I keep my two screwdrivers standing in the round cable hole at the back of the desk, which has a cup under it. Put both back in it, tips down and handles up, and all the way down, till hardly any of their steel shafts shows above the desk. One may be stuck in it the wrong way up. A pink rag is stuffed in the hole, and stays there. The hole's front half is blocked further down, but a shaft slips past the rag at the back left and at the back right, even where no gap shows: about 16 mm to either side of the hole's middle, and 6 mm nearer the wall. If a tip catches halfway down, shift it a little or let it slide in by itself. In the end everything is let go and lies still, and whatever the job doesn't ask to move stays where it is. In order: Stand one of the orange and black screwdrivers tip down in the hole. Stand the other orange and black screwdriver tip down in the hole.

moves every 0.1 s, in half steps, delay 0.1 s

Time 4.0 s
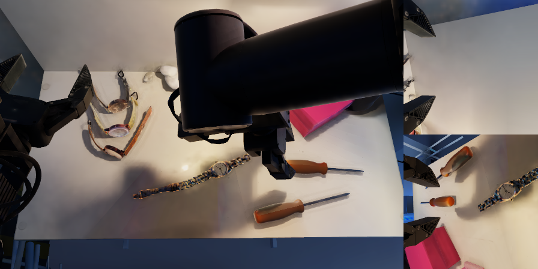C569 R550661299550587496508500600059e558549278 L447629334516527595599501483104e431658211

R500506498
hold
hold
R510518499
R522536496498496500500
R527542491
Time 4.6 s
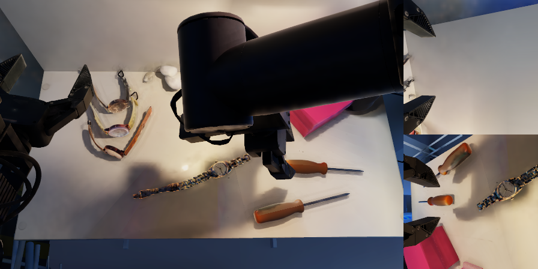C569 R551663300550587497507499600059e559551279 L447629334516527595599501483104e431658211

R525538492
R519532492
R516524495
R512520495
R510518497
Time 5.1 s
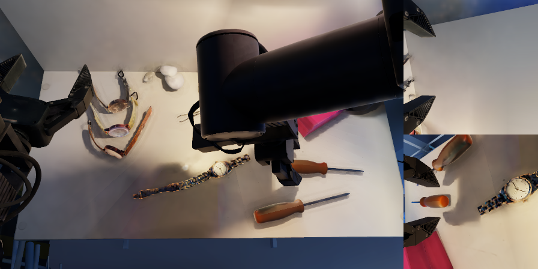C569 R556671299550587497506500600059e562555281 L447629334516527595599501483104e431658211

R508516497
R508514497
R508514499
R508514499
R508512499
